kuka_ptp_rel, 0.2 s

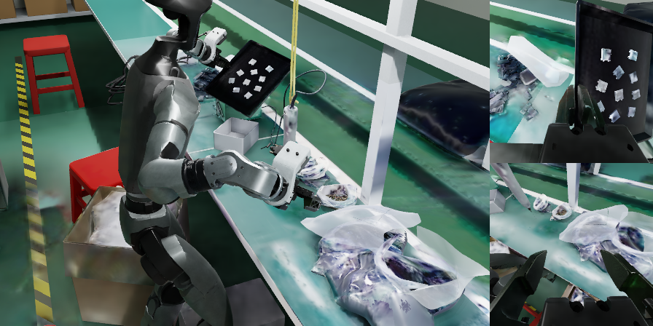R joints 23 -52 -61 -9 29 34 82, 172 -343 191, 67 42 -61, 49 -87 -5, 82. L joints -8 68 42 1 -74 63 16, 290 424 189, 76 33 -56, 40 -91 2, 5. Camera -209 -1061 746, 30 80 -51, 93 -36 0

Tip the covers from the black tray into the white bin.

L: PTP_REL {A1 1.81, A2 -2.16, A3 0.90, A4 -4.23, A5 1.15, A6 -1.58, A7 1.26}
L: GRIP(0.0)
